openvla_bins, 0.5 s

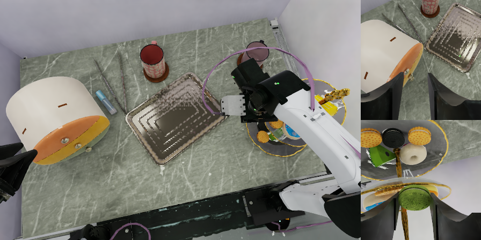R 280 -37 636, 28 7 96, -5 -100 9, 40. L -305 59 384, 32 -71 62, 93 35 -9, 34. Camera 761, 0 -26 -97

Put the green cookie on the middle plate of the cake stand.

128 128 127 128 128 128 156 128 128 128 128 128 128 102
